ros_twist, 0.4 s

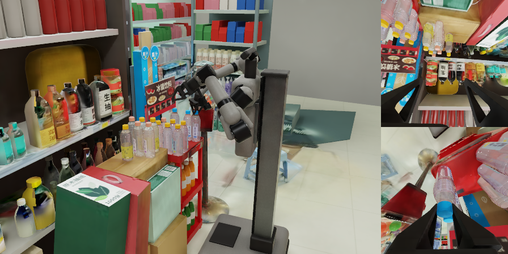R 358 -216 207, 22 -13 -97, 51 86 0, 30. L 279 250 433, 77 -2 -63, 1 100 -2, 89. Camera -345 1682 846, 34 -88 -34, -93 -36 0

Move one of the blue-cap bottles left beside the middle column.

right_twist: {linear: {x: 0.025, y: 0.136, z: 0.000}, angular: {x: 0.00, y: 0.00, z: 0.00}}
right_gripper: {position: 0.019}
left_twist: {linear: {x: 0.000, y: 0.000, z: 0.000}, angular: {x: 0.00, y: 0.00, z: 0.00}}
left_gripper: {position: 0.089}
